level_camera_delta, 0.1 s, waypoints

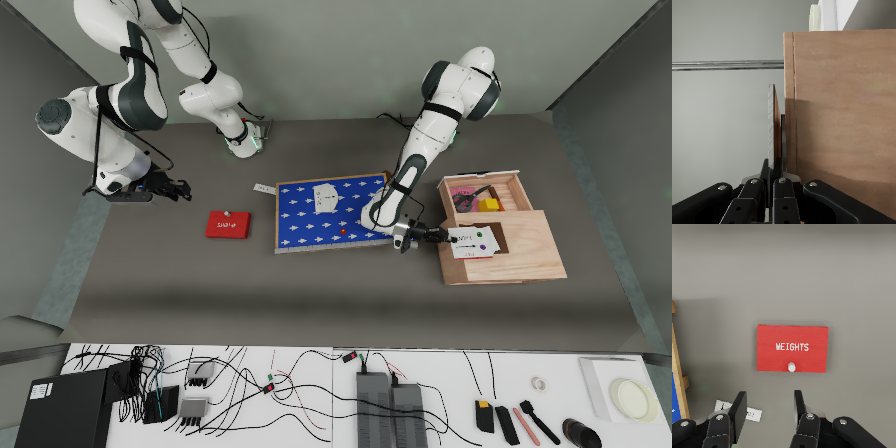R -545 659 335, 0 100 0, -100 0 1, 43. L 403 836 225, 96 1 -29, -1 100 -1, 6. Camera 1054, -4 94 33, 100 4 0

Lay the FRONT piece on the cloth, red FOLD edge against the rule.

R500500500500500501501 L472460507502500499494
